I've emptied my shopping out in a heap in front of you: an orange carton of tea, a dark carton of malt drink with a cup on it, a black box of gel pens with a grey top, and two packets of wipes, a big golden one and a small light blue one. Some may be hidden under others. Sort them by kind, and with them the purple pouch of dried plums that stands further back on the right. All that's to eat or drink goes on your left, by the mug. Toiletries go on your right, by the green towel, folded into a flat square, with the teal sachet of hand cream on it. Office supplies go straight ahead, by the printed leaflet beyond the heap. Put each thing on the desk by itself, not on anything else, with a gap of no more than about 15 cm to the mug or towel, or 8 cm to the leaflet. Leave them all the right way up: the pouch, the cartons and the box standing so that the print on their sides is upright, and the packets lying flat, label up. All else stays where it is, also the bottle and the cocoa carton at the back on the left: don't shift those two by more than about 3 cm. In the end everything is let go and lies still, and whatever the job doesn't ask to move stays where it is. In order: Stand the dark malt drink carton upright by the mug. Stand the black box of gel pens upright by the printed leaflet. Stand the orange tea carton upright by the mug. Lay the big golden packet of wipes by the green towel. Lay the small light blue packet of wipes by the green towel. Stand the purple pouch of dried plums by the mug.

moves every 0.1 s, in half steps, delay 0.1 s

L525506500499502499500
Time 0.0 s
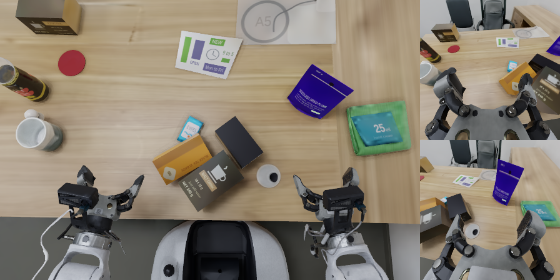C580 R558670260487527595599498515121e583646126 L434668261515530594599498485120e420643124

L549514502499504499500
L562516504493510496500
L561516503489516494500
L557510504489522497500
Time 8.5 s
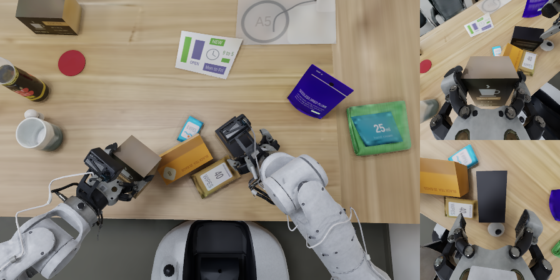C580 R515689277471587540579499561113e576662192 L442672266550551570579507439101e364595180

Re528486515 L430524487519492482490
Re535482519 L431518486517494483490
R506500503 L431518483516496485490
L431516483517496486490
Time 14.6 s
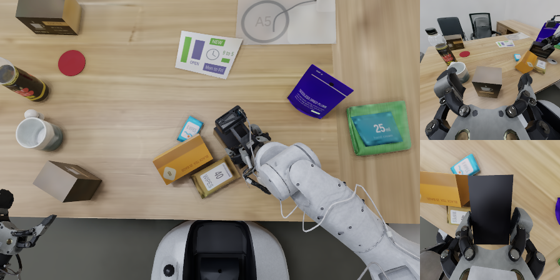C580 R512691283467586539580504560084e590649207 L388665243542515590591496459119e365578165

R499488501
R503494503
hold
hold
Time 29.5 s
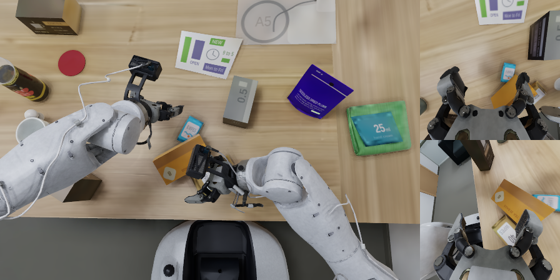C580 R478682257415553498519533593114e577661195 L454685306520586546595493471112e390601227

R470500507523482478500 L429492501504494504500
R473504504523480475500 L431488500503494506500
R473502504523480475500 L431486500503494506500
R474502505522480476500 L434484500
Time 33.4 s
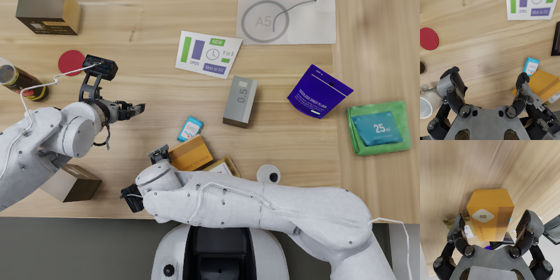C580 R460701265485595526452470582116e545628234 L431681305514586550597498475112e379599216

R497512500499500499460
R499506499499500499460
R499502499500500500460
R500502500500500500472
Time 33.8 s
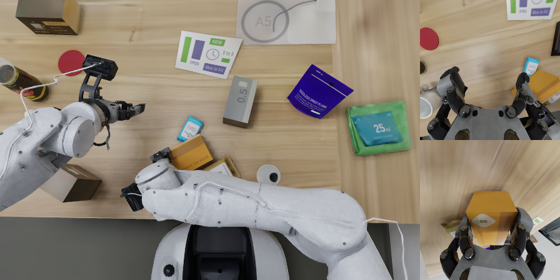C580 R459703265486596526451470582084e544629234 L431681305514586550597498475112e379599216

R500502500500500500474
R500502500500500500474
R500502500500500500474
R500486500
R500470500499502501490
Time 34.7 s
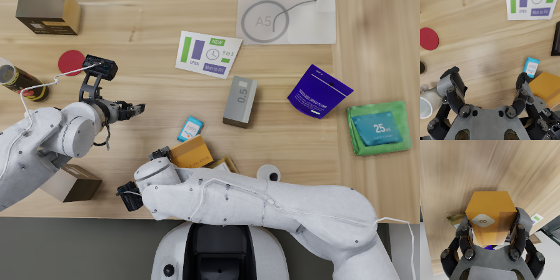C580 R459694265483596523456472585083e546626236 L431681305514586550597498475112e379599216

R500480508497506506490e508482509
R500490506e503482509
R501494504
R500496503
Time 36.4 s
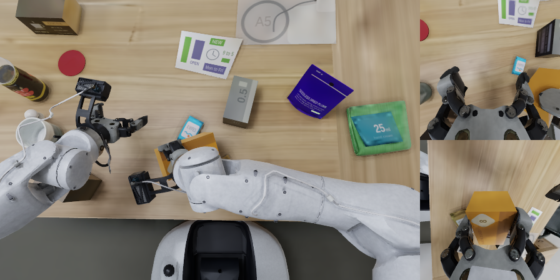C580 R468679268454587521474465590083e571625235 L434680294526575561597482482112e371600204

R542464509491508522490 L508498459509494480500
R546456511487508527490 L512496449512494475500
R539468515490508518490 L509502455507496482500
R531472518487510518490 L509502452509494480496
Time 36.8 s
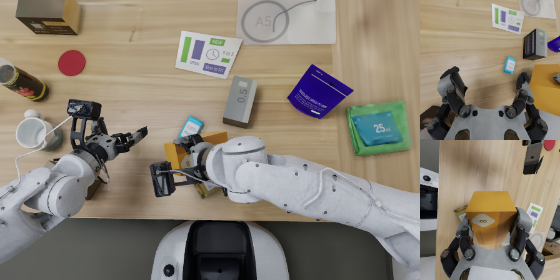C580 R476672270443581518484468593083e584625231 L436679287532567567594471484112e368600196

R527466519481512527490 L514496442515492472500
R526470536478516526490 L514504434513492471500
R516480537476518524490 L515506438512492472500
R499488537473518521490 L519508451509494475500
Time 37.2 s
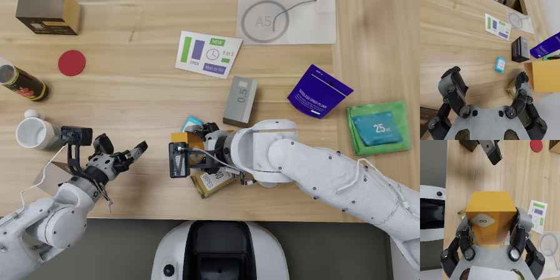C580 R481666275431572512497480598083e590625228 L439677277540551576588455484109e366600188

R489494538471520519490 L522512459508496476500
R475500538473520518490e467526504 L530514482509496480500
R467504535471520516490e459528506 L534522498507498485500
R460510530470522515490 L523514503503500492500e508530509
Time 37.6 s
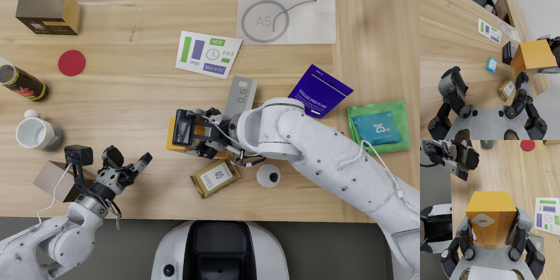C580 R479665283424564509512501599083e587628228 L444679272544539581581443483109e366603188

R456512532470524512490 L504510499e501514496
R450514529470524509490 L497502500
R449516527472524511490
R446516524473524509490
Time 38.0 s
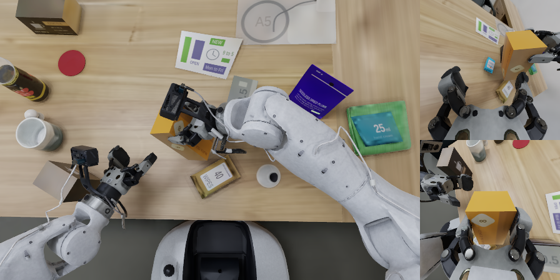C580 R470668290420559510529523593083e577631230 L446680272545537581579442483109e367606189

R444518523472524508490
R444514520473522507490
R452514519477520505490
R472508511489512503490
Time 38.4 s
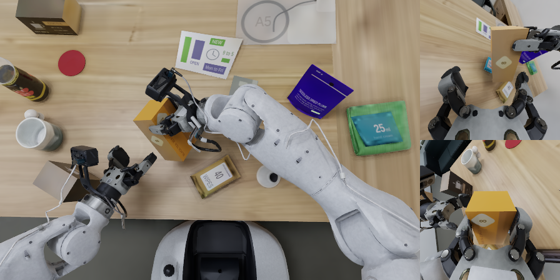C580 R459672296419558513544543579083e565634232 L446681272545537581579442483109e367606189

R476506509489512503490
R474504514486514503490
R474502508489510503490
R483498508494506503490
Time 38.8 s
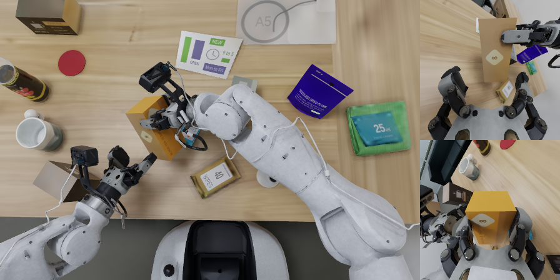C580 R455673298420558515549549572083e559634232 L446681272545537581579441483109e367606189

R488496514496504501490
R490492515
R490492513499502501490
R490494510499504501490e482500498
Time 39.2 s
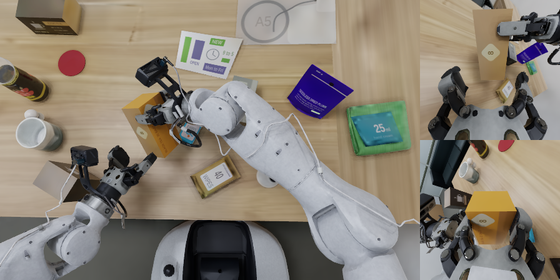C580 R453672300420558516551551569083e555633233 L446681272545537581579441483109e367606189

R490494510
R490494507496502501490
R494498506
R496498501
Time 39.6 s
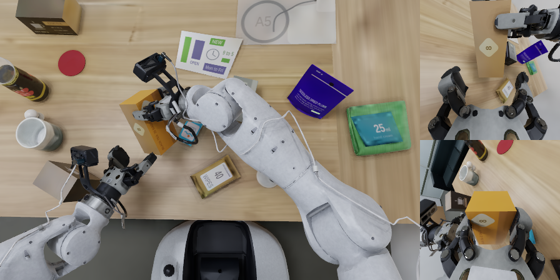C580 R452672302420558516552552567083e553632233 L446680272545537581579441483109e367606189

hold
R497498497
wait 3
L507506513499500501500
L515510524496498501500
L518510533
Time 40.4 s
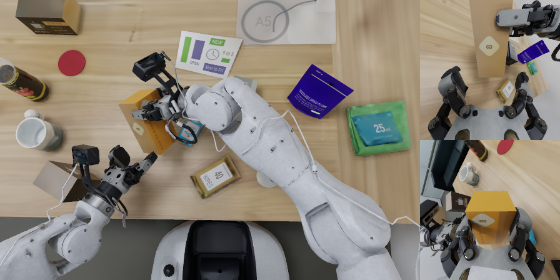C580 R452671302420558516552553567083e552632233 L446682274544539581580442484109e367607190

L516508531
L512508524500500503500
L511506520
L510504519
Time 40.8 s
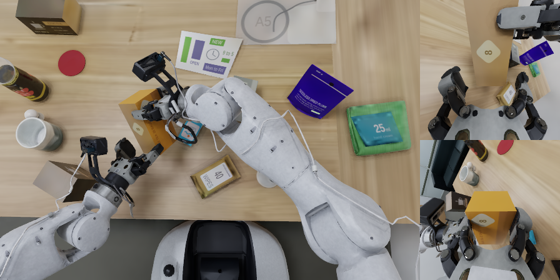C580 R452671302420558516552553567083e552632233 L449684279544540581580442485109e369611194

L507504516
L505502514
L507504513
L508504514
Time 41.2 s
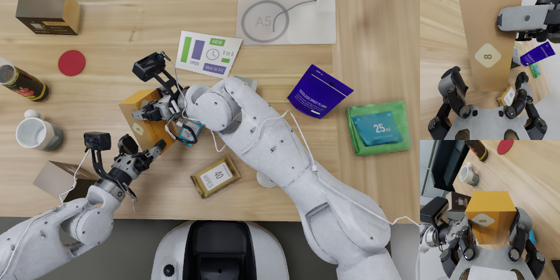C580 R452671302420558516552553567083e552632233 L450685281544540581580442485109e371612196

L507502513
L503500509500500500460
L501498504500500500460
L503498503500500500460
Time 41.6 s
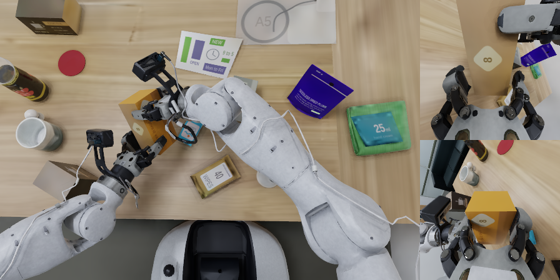C580 R452671302420558516552553567083e552632233 L451686283544540581580442485077e371613197

L501498501500500500471
L500500503500500500477
L500500503500500500479
L500498503500500500479
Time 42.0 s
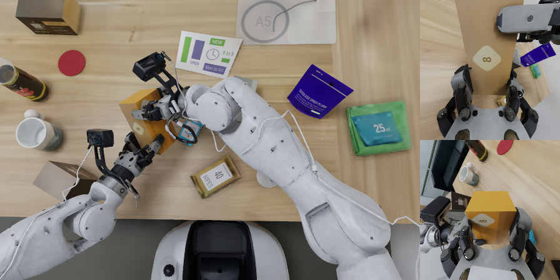C580 R452671302420558517552553567083e552632233 L452686283544540580580442485069e372613197

L500498503500500500479
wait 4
R499500499500500500535
R499500499500500500535
R500502500501500499528
R503504503501500499509
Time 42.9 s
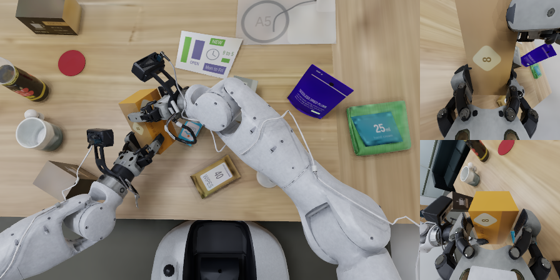C580 R451671302420558516552553567112e552632233 L451686283544540580580442485069e372613197

R503504503
R503502503
hold
hold
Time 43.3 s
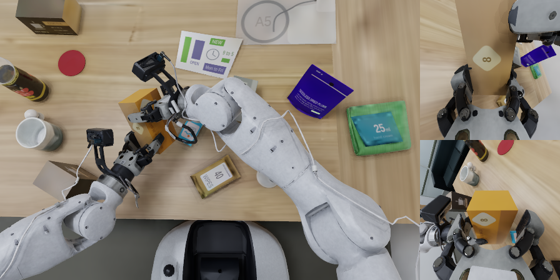C580 R452671302420558516552552567117e553632233 L451686283544540581580442485069e372613197

R521488496
R541474491
R554476484504494496500
R553484477510488493500
R549494473513484490500 L477508511
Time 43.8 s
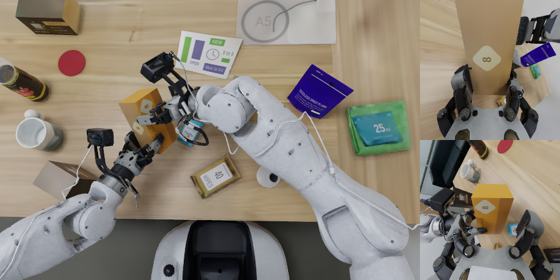C580 R459667300421559516551550570117e561633233 L451685283544540581580442485069e371613197

R549502470514482489500 L456516520499498501490
R547508466514480486500 L436522528494498508490
R546512464516478485500 L434520530494500511490
R547518460517474483500 L439514529490498515490
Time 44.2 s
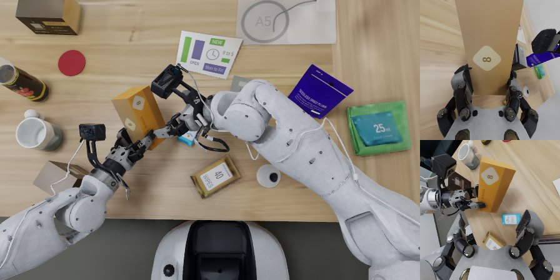C580 R468667293424564511544538582117e571632232 L443689287543543579582444486069e371612197

R549524458516472482500 L446514524487498518490
R547528457515472480500e531502489 L457506522485500522490
R546528456515472480500e527504488 L460506519484502524490
R542530454513472482500 L463500519481504524490
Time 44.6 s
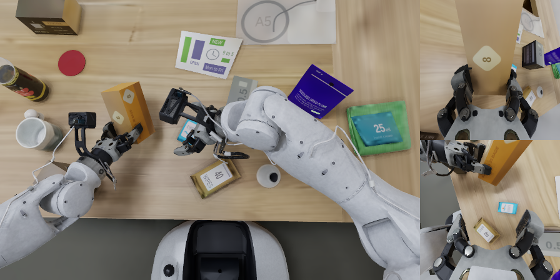C580 R477672283433574504527520594117e578631230 L433692291535559572590457491069e370608198

R542532457513472482500 L460502519478504526490
R540534458510470482500 L454498525478506526490
R540534461510470482500 L453500526478510524490e507494519
R537536464510470482500 L441502529480510522490e508498520
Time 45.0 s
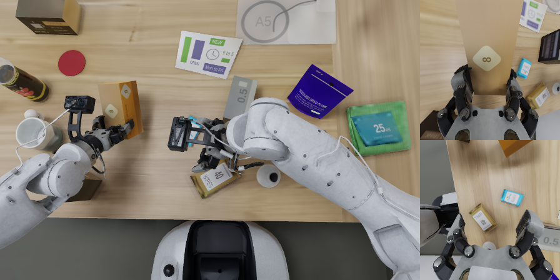C580 R484678275441581497510511599117e582631229 L425692294527575561596472492069e371605201

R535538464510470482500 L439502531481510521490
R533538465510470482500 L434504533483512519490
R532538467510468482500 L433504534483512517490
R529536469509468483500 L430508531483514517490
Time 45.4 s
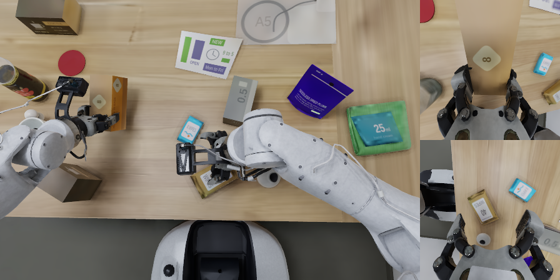C580 R490685268454588492488503599117e584630229 L413693299520586547598484486069e373604206

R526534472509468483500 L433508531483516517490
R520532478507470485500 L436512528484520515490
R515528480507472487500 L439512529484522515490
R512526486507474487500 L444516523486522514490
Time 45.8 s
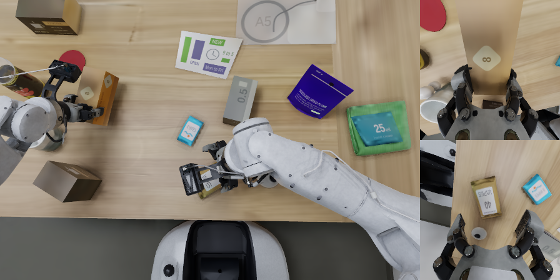C580 R494692262466593488466499594117e583629229 L400694305516593533596493472069e379604215

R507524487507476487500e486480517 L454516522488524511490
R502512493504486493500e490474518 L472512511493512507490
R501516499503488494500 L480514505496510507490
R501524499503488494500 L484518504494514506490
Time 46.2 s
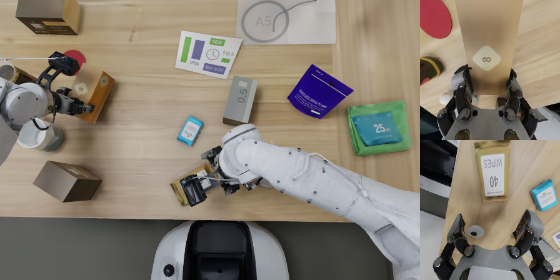C580 R495697260475596488452498588117e580627232 L393697309514596524591497458069e386606223

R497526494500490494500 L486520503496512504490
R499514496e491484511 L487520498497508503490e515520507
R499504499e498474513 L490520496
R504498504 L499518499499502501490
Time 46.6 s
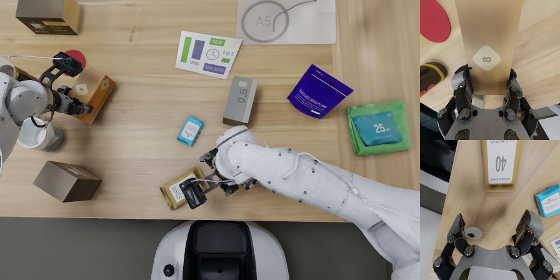C580 R495700259477597487448499586117e578626233 L391700310514597521588498452069e390608225

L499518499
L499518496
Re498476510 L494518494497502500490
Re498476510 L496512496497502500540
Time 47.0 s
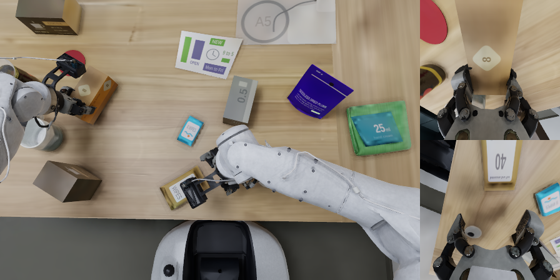C580 R495700259477596487448499586117e578624234 L392702311513597521587499451069e392610226

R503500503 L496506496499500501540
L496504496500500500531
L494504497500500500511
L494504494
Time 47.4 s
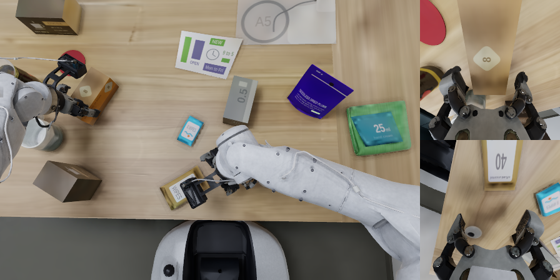C580 R495700259478597487448499586117e578622235 L392703311514597521587498450107e393611226

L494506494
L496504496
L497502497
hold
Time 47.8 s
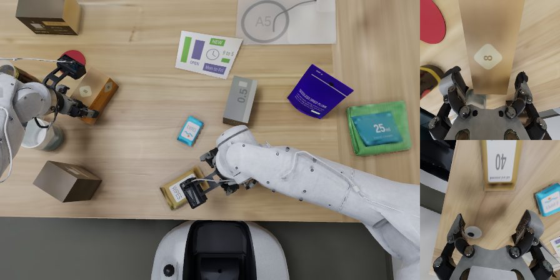C580 R495700259478597487448499586117e577621235 L391703310513597520587499450107e392610226

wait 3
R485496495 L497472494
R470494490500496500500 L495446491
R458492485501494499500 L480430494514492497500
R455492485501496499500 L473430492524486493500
